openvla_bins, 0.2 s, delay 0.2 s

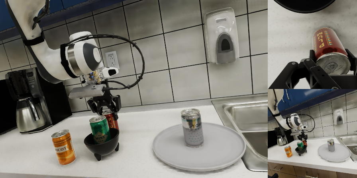R -100 122 678, 25 91 33, -92 11 37, 58. Camera 293, -19 -97 -17

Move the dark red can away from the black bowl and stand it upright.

124 111 135 128 128 128 51
